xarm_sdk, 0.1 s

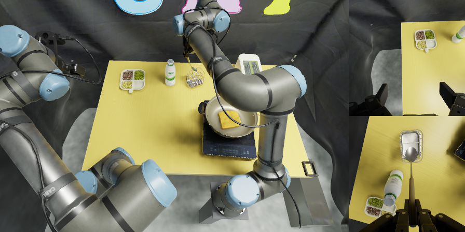R 674 -94 269, -11 23 -97, -91 -42 0, 13. L 376 367 418, 48 -1 -88, -1 -100 0, 88. Camera -177 -27 1035, 52 -1 -85, 2 -100 3
right.set_servo_cartesian([674.0, -94.5, 269.5, -180.0, 14.8, -65.0])
right.set_gripper_position(123)
left.set_servo_cartesian([375.8, 366.9, 418.3, 179.8, -28.4, -0.5])
left.set_gripper_position(850)

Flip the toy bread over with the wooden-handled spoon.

right.set_servo_cartesian([673.3, -95.6, 264.5, -180.0, 15.6, -64.1])
right.set_gripper_position(1)
